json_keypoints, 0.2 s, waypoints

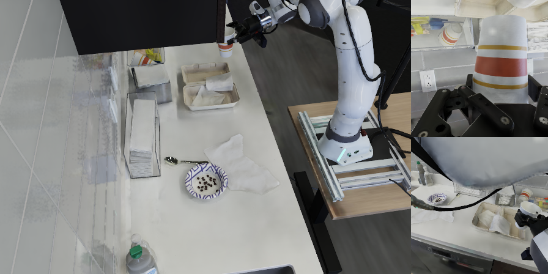R 405 -471 367, 94 27 -23, -25 96 9, 79. Camera 651 839 1284, -8 -63 -77, -99 12 0
{"arm": {"points": [292.8, -502.9, 395.2, 417.4, -518.7, 362.4, 392.6, -423.4, 371.7]}}

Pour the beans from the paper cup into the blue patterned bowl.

{"arm": {"points": [316.2, -451.8, 402.0, 440.7, -457.1, 365.6, 409.3, -364.2, 379.3]}}
